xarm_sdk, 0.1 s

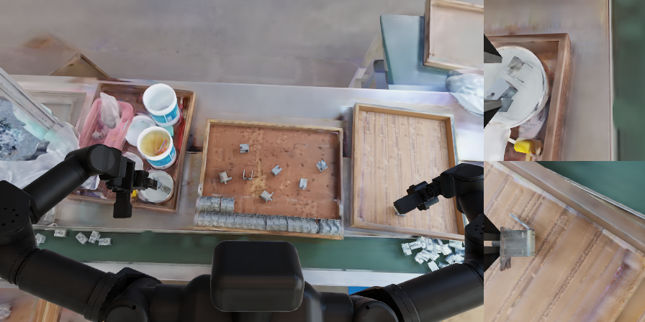R 360 -557 67, 0 3 -100, 88 47 1, 6. L 365 354 119, 10 -20 -98, -1 98 -20, 38. Camera 47 19 1227, 36 2 -93, 5 -100 0
right.set_servo_cartesian([360.4, -556.8, 67.2, 179.4, -1.4, 117.9])
right.set_gripper_position(45)
left.set_servo_cartesian([364.9, 354.0, 119.1, -168.5, 5.6, -178.2])
left.set_gripper_position(299)

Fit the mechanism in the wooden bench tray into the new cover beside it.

right.set_servo_cartesian([353.0, -569.9, 68.3, 179.2, -1.8, 108.4])
right.set_gripper_position(0)
left.set_servo_cartesian([364.8, 354.1, 119.0, -168.5, 5.7, -178.2])
left.set_gripper_position(303)
